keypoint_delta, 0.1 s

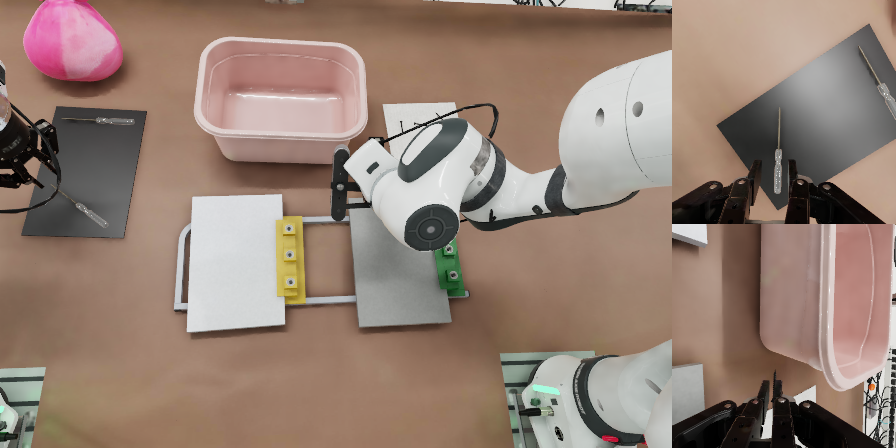R 133 757 439, -11 73 67, -2 -68 73, 5. L -443 742 371, 0 100 0, 56 -1 83, 27. Camera 859, 9 92 37, 99 -10 0

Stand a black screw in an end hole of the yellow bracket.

R463490447519482522497491506 L500500500503500504497500496
